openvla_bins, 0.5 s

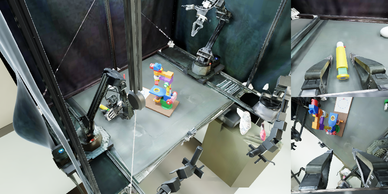R 279 -368 1241, -46 82 34, 20 -28 94, 45. L -260 70 1348, -78 -18 60, 58 -59 57, 44. Camera 1017, 0 -71 -71

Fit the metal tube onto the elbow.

128 128 128 128 128 128 190 128 129 128 128 128 128 191
